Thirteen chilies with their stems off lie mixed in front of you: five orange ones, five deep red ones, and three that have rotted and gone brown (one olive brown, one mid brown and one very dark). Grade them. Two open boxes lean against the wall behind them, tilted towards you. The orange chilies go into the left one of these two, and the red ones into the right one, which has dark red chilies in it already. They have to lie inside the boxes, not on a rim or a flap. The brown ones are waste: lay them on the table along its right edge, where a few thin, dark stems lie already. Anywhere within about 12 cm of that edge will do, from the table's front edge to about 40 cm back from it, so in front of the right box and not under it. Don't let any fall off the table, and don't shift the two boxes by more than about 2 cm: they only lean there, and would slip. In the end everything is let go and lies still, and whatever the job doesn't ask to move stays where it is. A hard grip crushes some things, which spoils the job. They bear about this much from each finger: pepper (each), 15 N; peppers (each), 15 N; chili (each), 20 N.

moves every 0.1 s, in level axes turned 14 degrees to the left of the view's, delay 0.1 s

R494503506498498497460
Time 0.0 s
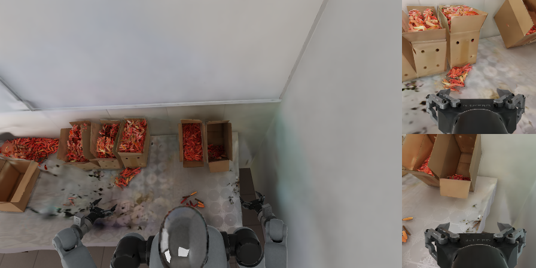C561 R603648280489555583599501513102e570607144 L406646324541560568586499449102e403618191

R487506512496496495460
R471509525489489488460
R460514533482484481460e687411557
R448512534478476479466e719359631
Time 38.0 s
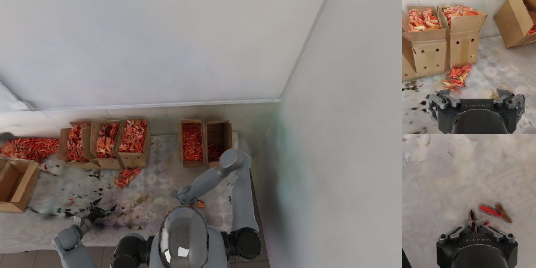C561 R509687298486599504556504583008e577554300 L406646324541560568586499449102e403618191

R509477497
R519469495e527478490
R522474495e528482489
R519483494
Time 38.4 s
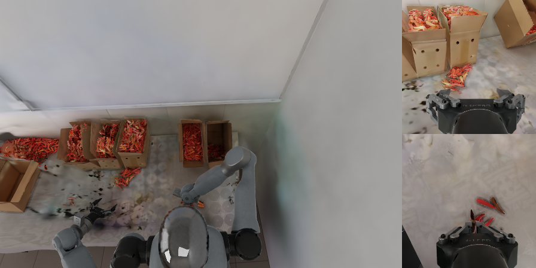C561 R514678296486599504556504583008e583548298 L406646324541560568586499449102e403618191

R511492496
R505497498
hold
hold
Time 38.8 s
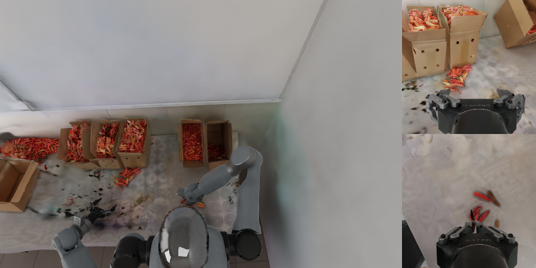C561 R518675295486599504556504583008e589545295 L406646324541560568586499449102e403618191

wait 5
R511497496
R523493493
R545492486
R560493481e539471472
R568497476e538469467
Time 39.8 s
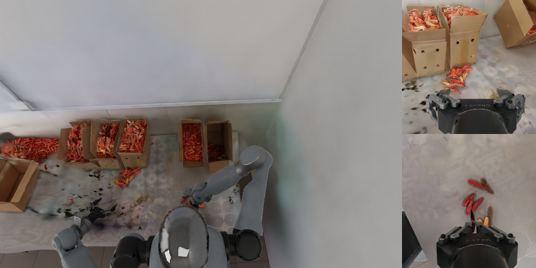C561 R531673292486599505555504583008e598540289 L406646324541560568586499449102e403618191

R570500476
R570505476
R569509476e532484462
R564514478e524489468
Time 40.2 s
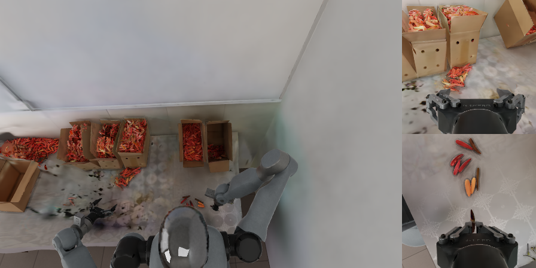C561 R562674282485599505555504583008e615531272 L406646324541560568586499449102e403618191

R562518480
R547523485
R535525491
R518521495
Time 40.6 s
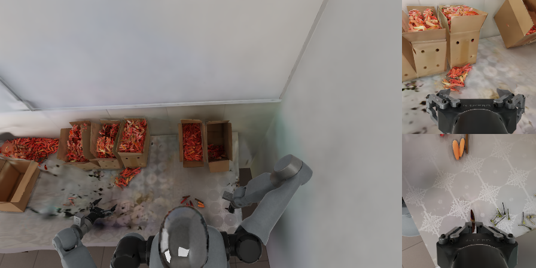C561 R580681276486599505555504583008e622530264 L406646324541560568586499449102e403618191

R509516497
R503509500500500500512
R502504502500500499512
R501502503501500499509
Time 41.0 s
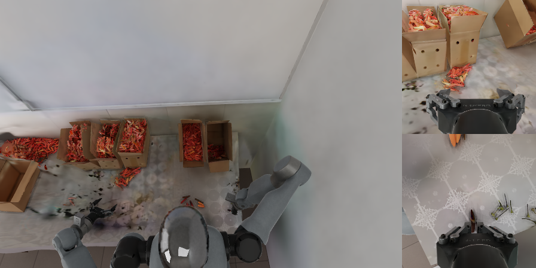C561 R583686274486599504556505583014e623534265 L406646324541560568586499449102e403618191

R500501502e503503497
Re503502497
hold
hold
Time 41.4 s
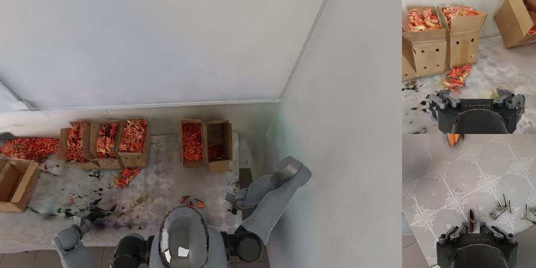C561 R584687275487599505556504583020e624535264 L406646324541560568586499449102e403618191

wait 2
R493489503
R486478506499500500500
R464470519499492500500
R446467527499483500500
